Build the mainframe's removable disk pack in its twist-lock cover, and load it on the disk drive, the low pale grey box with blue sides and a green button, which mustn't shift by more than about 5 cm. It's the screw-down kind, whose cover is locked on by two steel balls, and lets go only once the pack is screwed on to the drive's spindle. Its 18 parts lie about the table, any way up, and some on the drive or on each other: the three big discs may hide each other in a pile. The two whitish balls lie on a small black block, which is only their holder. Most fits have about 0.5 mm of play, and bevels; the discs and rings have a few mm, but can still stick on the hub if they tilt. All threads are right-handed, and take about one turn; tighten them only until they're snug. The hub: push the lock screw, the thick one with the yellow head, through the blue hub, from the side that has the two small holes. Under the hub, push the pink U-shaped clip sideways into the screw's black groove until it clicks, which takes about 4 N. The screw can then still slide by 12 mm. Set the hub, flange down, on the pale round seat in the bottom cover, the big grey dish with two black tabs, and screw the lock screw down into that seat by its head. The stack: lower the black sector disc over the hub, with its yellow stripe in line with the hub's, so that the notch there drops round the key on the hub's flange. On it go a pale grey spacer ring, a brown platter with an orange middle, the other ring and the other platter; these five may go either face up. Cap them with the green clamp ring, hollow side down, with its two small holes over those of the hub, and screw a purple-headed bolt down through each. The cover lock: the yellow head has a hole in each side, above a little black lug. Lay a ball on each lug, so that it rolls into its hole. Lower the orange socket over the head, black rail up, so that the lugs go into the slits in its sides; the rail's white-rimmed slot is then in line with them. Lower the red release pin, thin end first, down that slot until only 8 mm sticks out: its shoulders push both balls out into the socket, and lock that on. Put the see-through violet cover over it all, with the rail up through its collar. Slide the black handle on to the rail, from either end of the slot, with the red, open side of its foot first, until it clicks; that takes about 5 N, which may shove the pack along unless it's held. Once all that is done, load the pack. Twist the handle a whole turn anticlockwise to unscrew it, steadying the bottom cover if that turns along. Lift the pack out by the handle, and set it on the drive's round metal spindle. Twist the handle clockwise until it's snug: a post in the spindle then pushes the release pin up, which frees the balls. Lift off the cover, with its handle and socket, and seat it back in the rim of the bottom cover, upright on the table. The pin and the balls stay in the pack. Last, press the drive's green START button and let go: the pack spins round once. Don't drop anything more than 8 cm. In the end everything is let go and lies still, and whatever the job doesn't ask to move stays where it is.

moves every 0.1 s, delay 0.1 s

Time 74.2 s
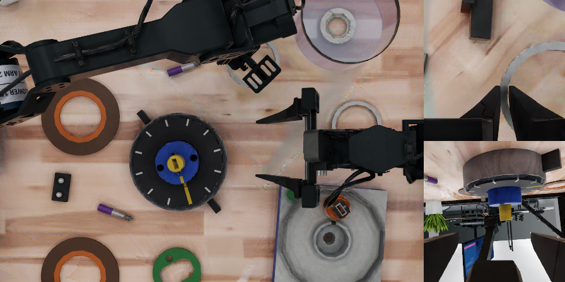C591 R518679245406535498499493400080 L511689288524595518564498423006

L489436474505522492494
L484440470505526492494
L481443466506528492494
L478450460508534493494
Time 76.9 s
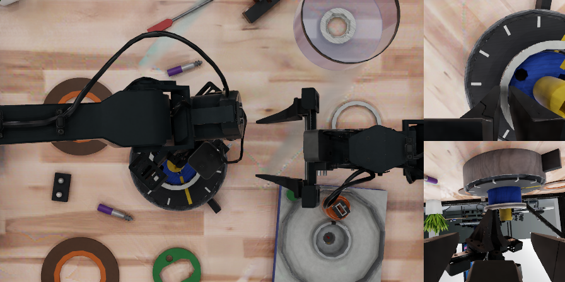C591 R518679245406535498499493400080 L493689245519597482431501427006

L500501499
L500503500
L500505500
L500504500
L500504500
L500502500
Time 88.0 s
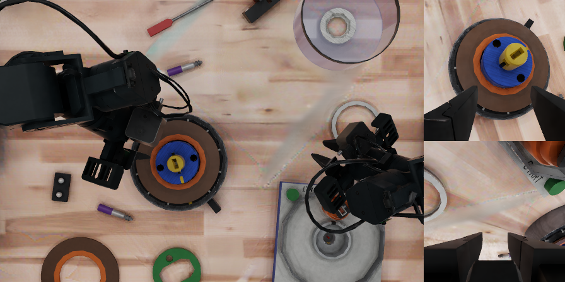C591 R552698245455584529424481438026 L476674245549580466458488410044

R531517512510517481500 L489488494504518477500
R515508507507508490500 L494493496503509488500
R505503503502503497500 L498497498501503496500
hold
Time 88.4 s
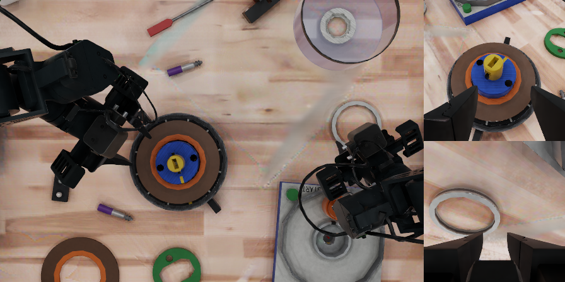C591 R560702249475587543414500449025 L473671244558571460443501418044

hold
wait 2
R499507502
R497515503
R497516504
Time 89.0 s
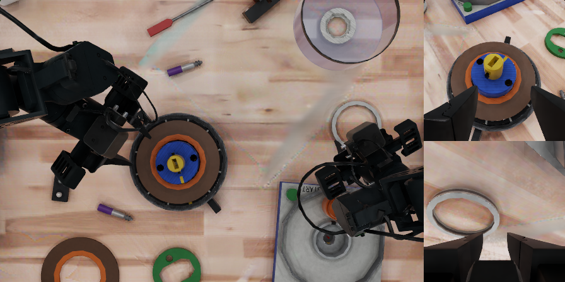C591 R560704249475587543414500449025 L473671244558571460443500418044

R497513503
R498509503
R499508502
R500505501
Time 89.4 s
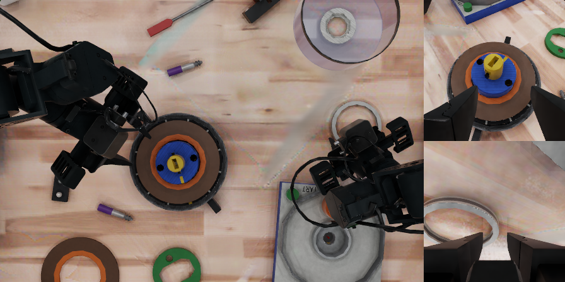C591 R559708250475587543414500449025 L473671244558571460443500418044

hold
R500500500500500500475
R500500500500500500475
R500500500500500500488
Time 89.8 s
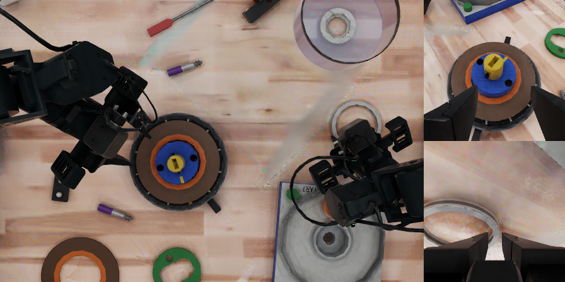C591 R559709250475587543414500449007 L473671244558571460443500418044

R500500500500500500495
R500500500500500500495
R500500500500500500495
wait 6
R500491500
R501482500
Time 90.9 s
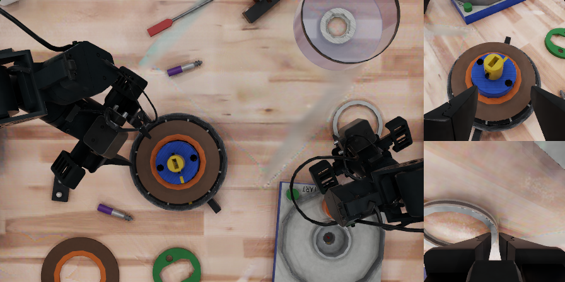C591 R559708250474587542414499449007 L473671244558571460443501418044

R497470499500499500495
R495464498500497500495
R475460488497490502495
R459460481496483502495
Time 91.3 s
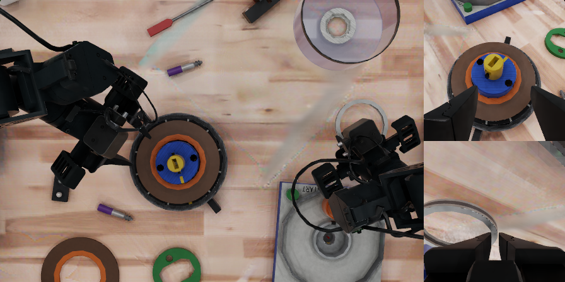C591 R555695249472587540417499445007 L473671244558571460443500418044

R445464477496478503495
R441469477497476503495
R438472478499475503495
R437473478500475502495
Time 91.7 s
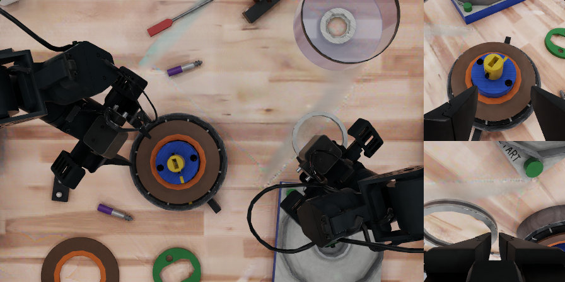C591 R531683239459588523439492421007 L473671244558571460443500418044

R436475480502474501495
R435476481503473501495
R435480484505472501495
R434483485506471500495
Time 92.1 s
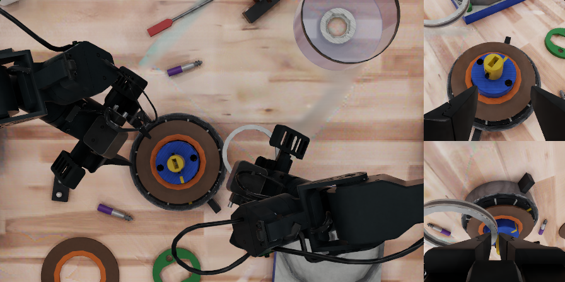C591 R505674231452587509472494404007 L473671244558571460443500418044

R441500489506474501495
R449515491505477501495
R471527495503487500495
R489527498501495500495
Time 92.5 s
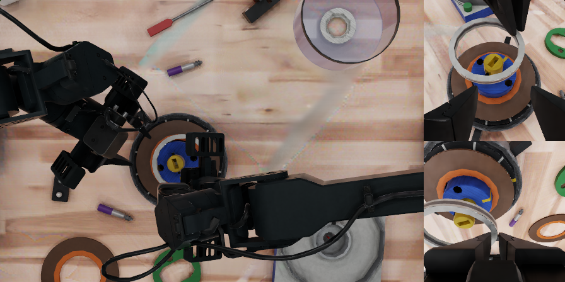C591 R486679228451587498504500400007 L473671244558571460443500418044

R498527499
R499525500
R500513500
R500505500
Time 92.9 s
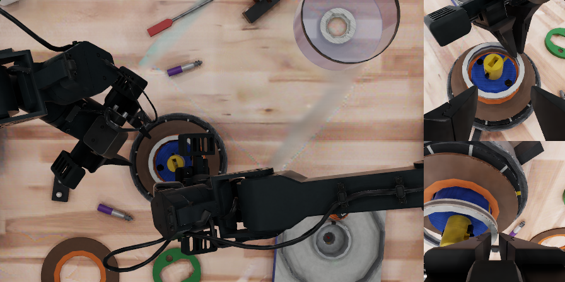C591 R486689228451587498503500400007 L473671244558571460443500418044

hold
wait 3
R500499500
R501500499499501501495
R501502499
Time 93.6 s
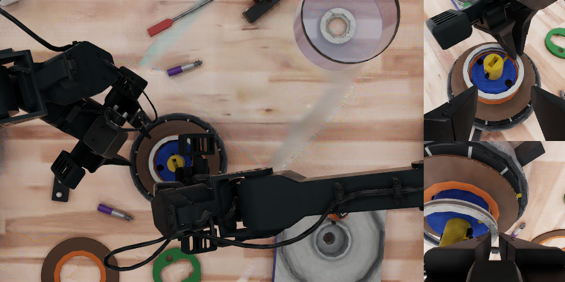C591 R486688227451587498503500400007 L473671244558571460443500418044

R501503500
R500503500
R500503500
R500504500
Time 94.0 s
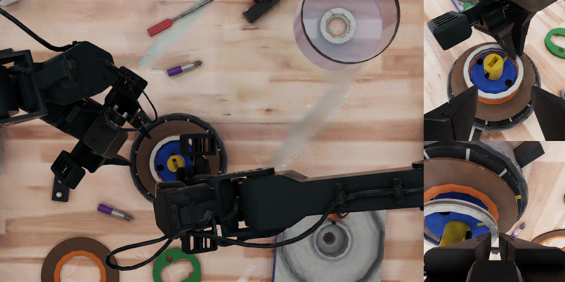C591 R486689227450587498502499400007 L473671244558571460443500418044

R500504500
R500503500
hold
hold
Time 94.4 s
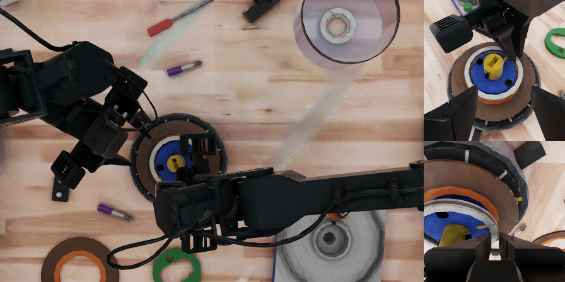C591 R486690227450587498502499400007 L473671244558571460443500418044

hold
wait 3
R500500500501500500514
R500500500500500500510
R500499500500500500507
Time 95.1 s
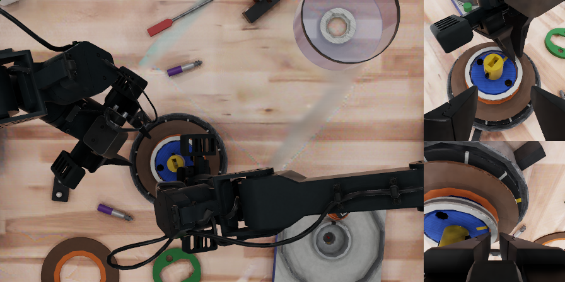C591 R486691227450587498502500400016 L473671244558571460443500418044

hold
hold
hold
R500490500
R501480500
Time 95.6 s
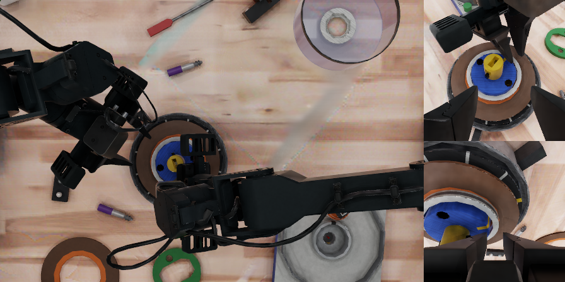C591 R486690227450587498502500400016 L473671244558571460443500418044

R510470498500499499500
R519466494500497497500
R541473488499495494500 L499508489499500505500
R560484483499493491500 L499516478498500511500
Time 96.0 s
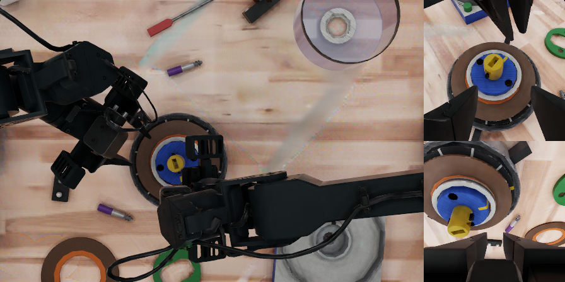C591 R493677226453588497505499400016 L473672242557572460443500418044

R567488484499492490500 L495526464499500519500
R566485488499493491500 L492531455500499523500
R554485493499495493500 L485535448504499524505
R544489495499496494500 L481536447507499524505
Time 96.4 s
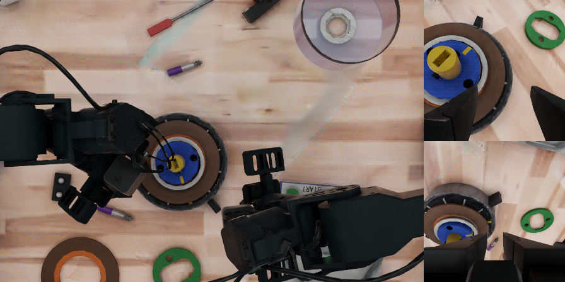C591 R518670220465593491515497401016 L470684225534585460446483418045

R523494498500498497500 L474536449512499522505
R508499500 L468536450514499521500
L464533455518499516500
L461531459520500513500
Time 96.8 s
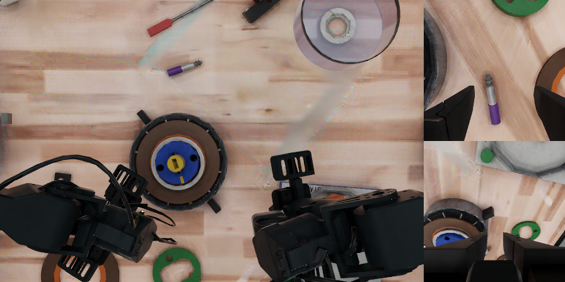C591 R524669219467594490517496402016 L457698205508597478451485414050

L466524470518500508500
L471519477515500504500
L485510489509500501500
L496504497503500500500
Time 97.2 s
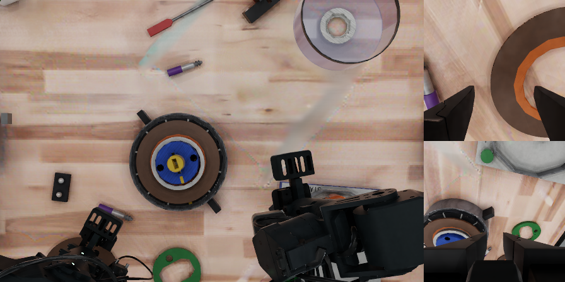C591 R524669220468594490517496401016 L446705196501600500451500413050

L502500501
hold
hold
hold
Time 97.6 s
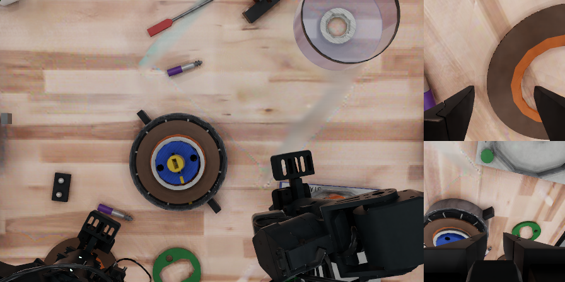C591 R524669220468594491517496401016 L446706196501600500451500413050

hold
L499502500
L499504500
L500504500
L501505500
L501505499
L500505499
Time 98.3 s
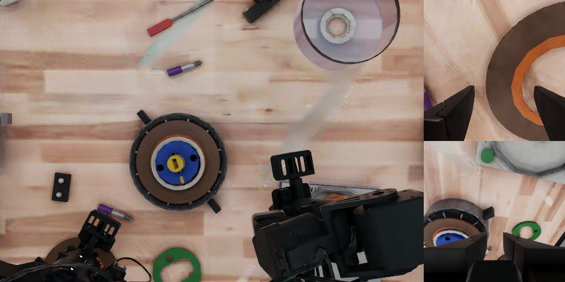C591 R524669220468594491517496401016 L446708196501600500451500413050

L500505500
L499505500
L500505500
L500505500
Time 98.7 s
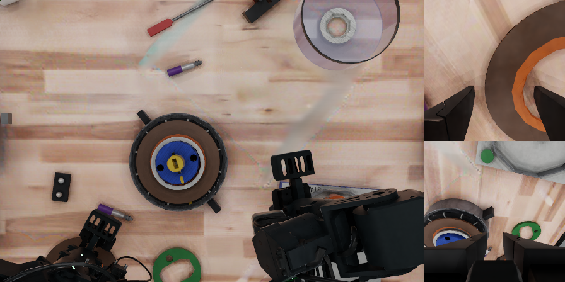C591 R524669220468594491517496401016 L446710196501600500451500413050

L501504500
L500503500
L500503499
L500504499
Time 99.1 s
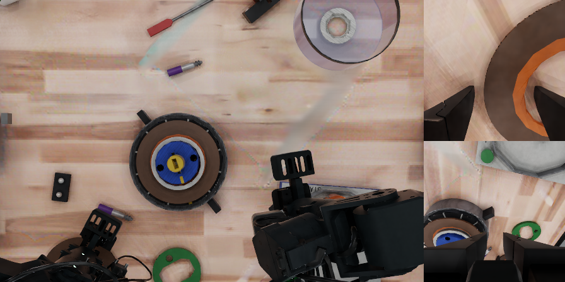C591 R524669220468594491517496401016 L446711196501600500451500413050

L500500500
L500500500
L501500499
hold
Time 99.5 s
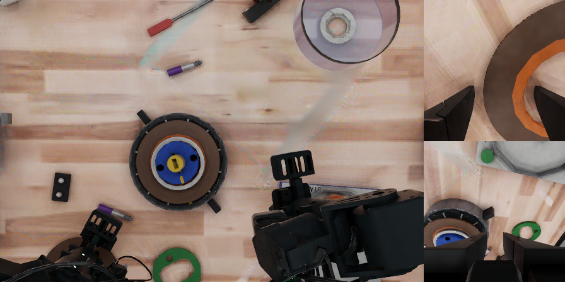C591 R524669220468594491517496401016 L446711196501600500451500413050

L500500500500500500460
L500500500500500500460
L500500500500500500462
L500500501500500500466
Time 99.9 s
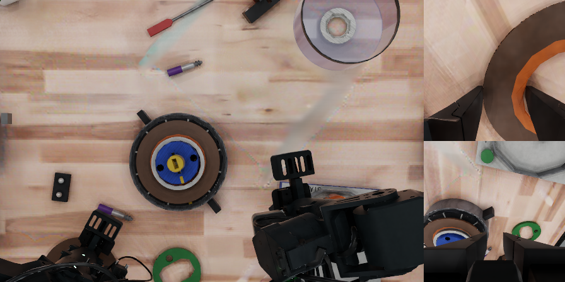C591 R524669220468594491517496401016 L446711195501600500451500413035

L500500500500500500466
L500500500500500500466
L500491500
L500481500
L502470502499498499490
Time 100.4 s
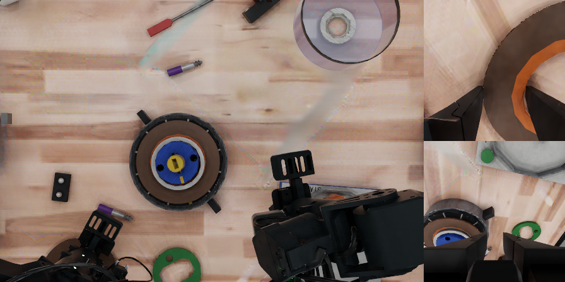C591 R524669220468594491517496401016 L446708196500600500451500413035

L504464504499495498490
L517459516497481497490
L529457527495468496490
L536462539494458495490
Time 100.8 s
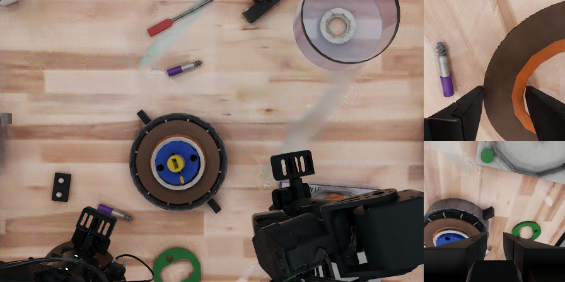C591 R524669220468594491517496401016 L452693202504600497474498403035

L537467544494454496490
L534471551496451498490
L531471553497451500490
L524475557498451504490
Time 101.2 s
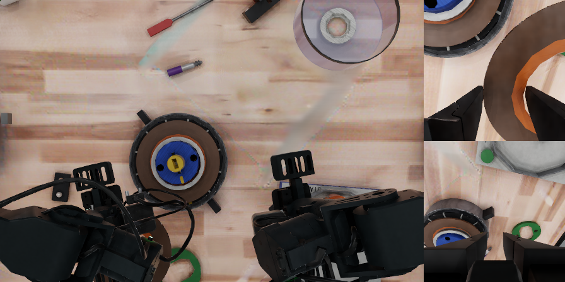C591 R524669220468594491517496401016 L466680220510599497539493408035

L521477560498451506490
L515494554499457507490
L511510546499463507490
L506523525500480504490
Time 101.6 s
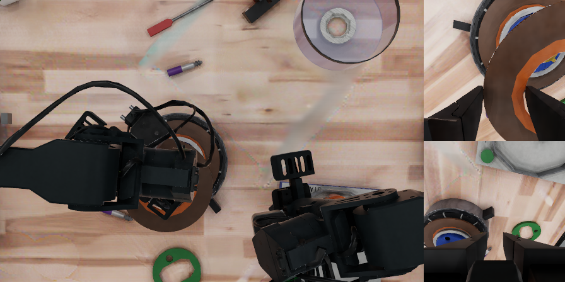C591 R524669220468594491517496401016 L473678242502600500585499447035

L503526509500494501490
L501526500
L501524500
L501513500
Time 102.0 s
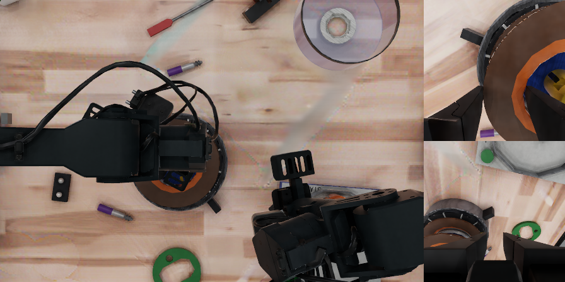C591 R524669220468594491517496401016 L473688244500600500588500452035

L500504500
hold
hold
hold
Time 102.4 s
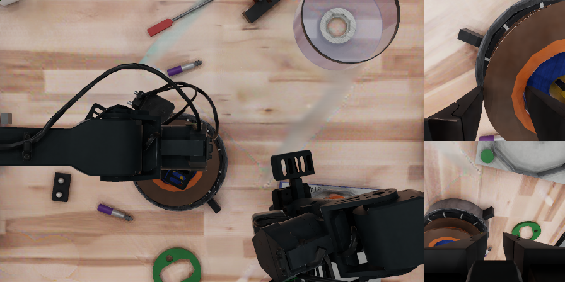C591 R524669220468594491517496401016 L473689244500600500588500452035

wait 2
L500502499
L500503499
L500505499
L500505500
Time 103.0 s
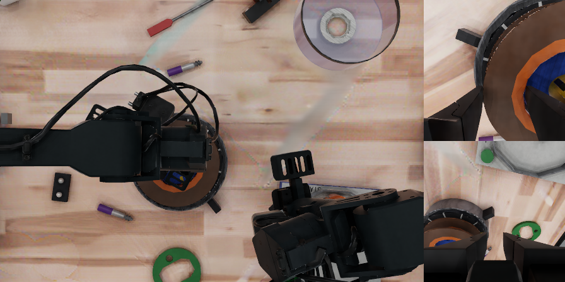C591 R524669220468594491517496401016 L473690244501600500588499452035

L499504500
L499503500
L500503500
hold
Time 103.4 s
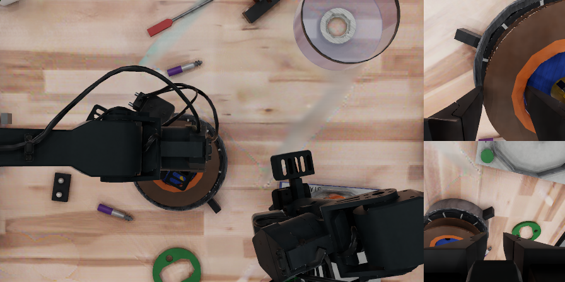C591 R524669220468594491517496401016 L473691244501600500588499452035

hold
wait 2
L500500500500500500514
L499500500500500500510
L499500500500500500508
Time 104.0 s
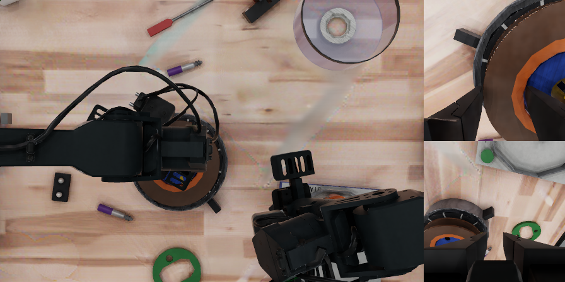C591 R524669220468594491517496401016 L473691244501600500588499452044

hold
hold
hold
L500490500
L499480500
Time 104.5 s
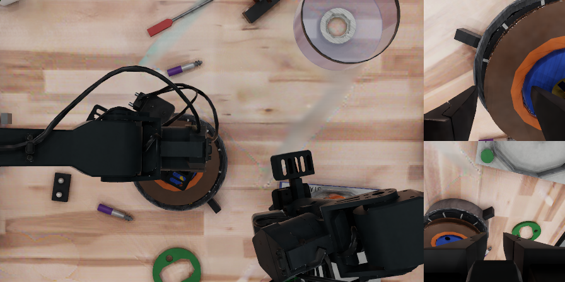C591 R524669220468594491517496401016 L474690244501600500588499452044

L502468492501509497500
L504462484501518495500
L509468467501536493492
L511478455502549491492
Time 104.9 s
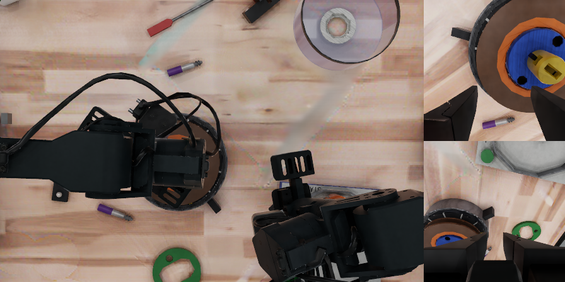C591 R524669220468594491517496401016 L475677238506600500574496432041

L512491446503556492489
L510498445504556493493
L507508443505556496491
L505515440506557497494
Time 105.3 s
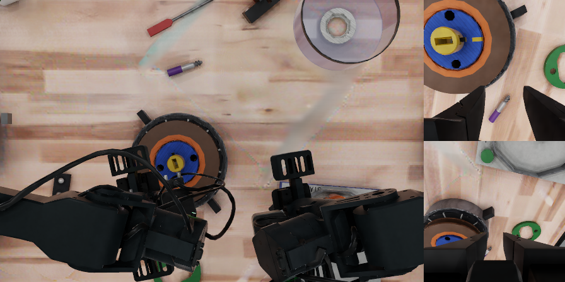C591 R524669220468594491517496401016 L479676216513599495503495400029

L502527441507555500492
L500534442507552502495
L495541448507547504500
L492543451506544504500
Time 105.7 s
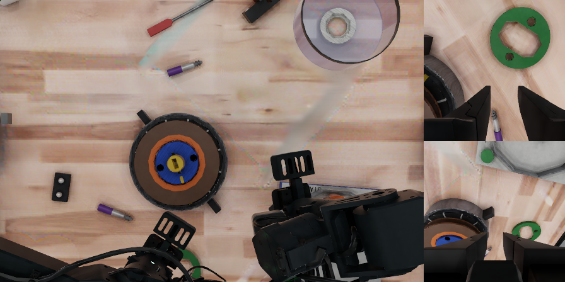C591 R524669220468594491517496401016 L479689193506600496435501424022

L491540462505535504500
L492533471504527504500
L496518486503513502500
L500505496501504500500
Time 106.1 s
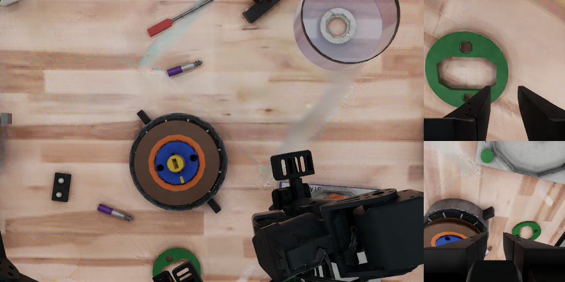C591 R524669220468594491517496401016 L475702181500600500411500455022

hold
hold
hold
hold
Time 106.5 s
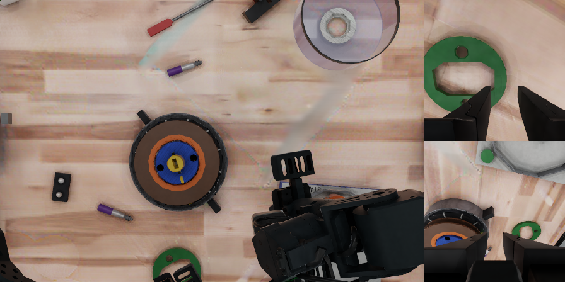C591 R524669220468594491517496401016 L476702182500600500411500454022

L500508500
L501516500
L501517501
L501514501
L501509500
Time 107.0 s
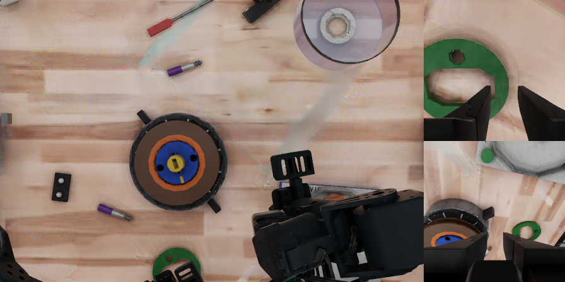C591 R524669220468594491517496401016 L476707182501600500411500454022

L501509500
L500505500
hold
L500501500500500501478
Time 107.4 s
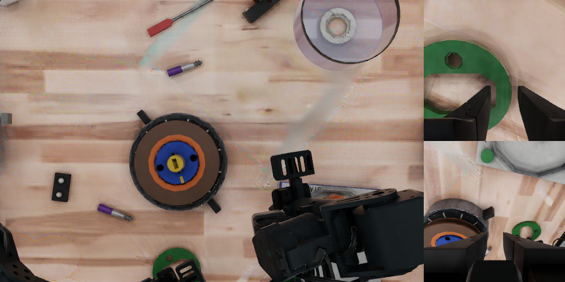C591 R524669220468594491517496401016 L476710182501600500411500454022

L500500500500500501478
L500500500500500500488
L500500500500500500488
L499500500500500500488
